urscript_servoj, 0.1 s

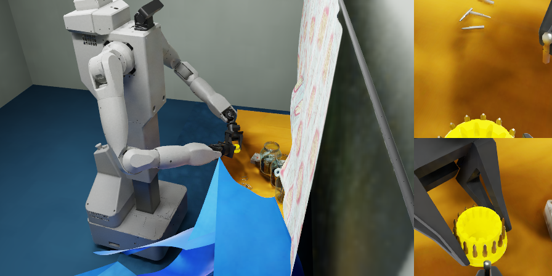R joints -23 -29 58 86 -23 -10 29, 510 103 119, 22 88 -43, 97 -24 0, 3. L joints 8 46 -40 -87 26 3 33, 521 163 75, 40 -77 -51, -89 -46 0, 45. Torso joints -310. Base. Camera 885 -1493 1303, -26 78 -56, 95 31 0
servoj([-0.4064, -0.5036, 1.0119, 1.5017, -0.4058, -0.1669, 0.5056]) # right
rq_move(246) # right
servoj([0.1476, 0.7995, -0.6943, -1.5190, 0.4503, 0.0519, 0.5830]) # left
rq_move(127) # left
set_torso([-0.310])
set_base([0.000, 0.000, 0.0000])

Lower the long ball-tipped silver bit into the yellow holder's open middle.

servoj([-0.4197, -0.4674, 1.0208, 1.4844, -0.3986, -0.1809, 0.4947]) # right
rq_move(255) # right
rq_move(155) # left
set_base([0.000, 0.000, -0.0001])
